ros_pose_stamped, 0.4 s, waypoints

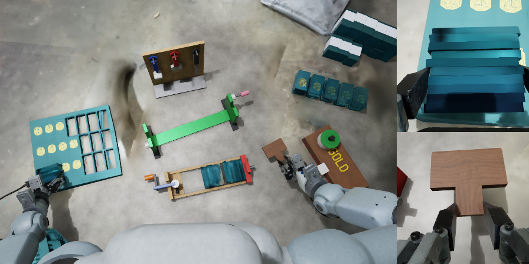R 297 -351 82, 55 27 -79, 44 -90 0, 30. L 259 584 56, 62 18 -76, 28 -96 1, 88. Camera 126 -12 1329, 23 -1 -97, -3 -100 0
right_pose: {position: {x: 0.2973, y: -0.3514, z: 0.0821}, orientation: {x: -0.920, y: -0.215, z: -0.318, w: 0.073}}
right_gripper: {position: 0.0297}
left_pose: {position: {x: 0.2590, y: 0.5844, z: 0.0564}, orientation: {x: -0.929, y: -0.136, z: -0.340, w: 0.046}}
left_gripper: {position: 0.0880}

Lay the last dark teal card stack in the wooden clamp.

right_pose: {position: {x: 0.2961, y: -0.3457, z: 0.0963}, orientation: {x: -0.895, y: -0.267, z: -0.355, w: 0.049}}
right_gripper: {position: 0.0000}
left_pose: {position: {x: 0.2591, y: 0.5846, z: 0.0564}, orientation: {x: -0.929, y: -0.138, z: -0.340, w: 0.047}}
left_gripper: {position: 0.0477}
